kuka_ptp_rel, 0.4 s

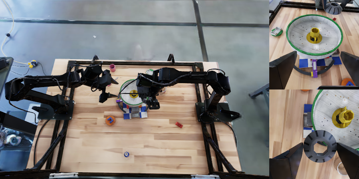R joints -4 103 95 -67 -4 -13, 22 -66 191, -4 26 -96, 99 15 -1, 58. L joints 22 68 41 -10 19 10, 76 112 183, -2 -81 -58, -100 -1 6, 79. Camera -314 6 1024, 42 0 -91, 1 -100 1

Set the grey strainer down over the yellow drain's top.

R: PTP_REL {A1 -1.78, A2 3.65, A3 5.04, A4 -1.79, A5 -0.34, A6 -1.16}
R: GRIP(17.2)
L: GRIP(79.8)
